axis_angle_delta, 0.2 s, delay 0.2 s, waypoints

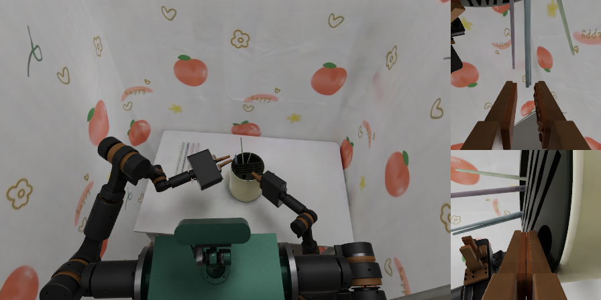R 421 -152 206, 74 65 -16, -12 -11 -99, 0. L 452 -44 283, 42 -91 0, 89 41 18, 11. Camera -144 -33 1207, 57 0 -82, -2 -100 -2

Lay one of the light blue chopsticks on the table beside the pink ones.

right position: 0.0 0.0 0.0; rotation: -0.80 0.58 -0.16 0.4
left position: 0.4 -0.4 0.0; rotation: 0.62 -0.76 -0.18 0.6; gripper: 1.1
